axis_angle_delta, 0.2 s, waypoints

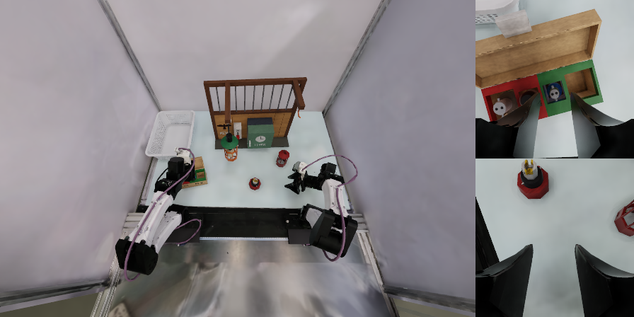R 179 -227 115, 39 82 -43, 90 -43 0, 50. L 227 279 122, 75 -4 -67, -4 -100 0, 38. Camera -180 7 961, 50 2 -86, 1 -100 -2

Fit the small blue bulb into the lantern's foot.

right position: 0.0 0.0 0.0; gripper: 5.0
left position: 0.0 0.0 -0.6; rotation: -0.35 -0.80 -0.49 0.2; gripper: 3.9
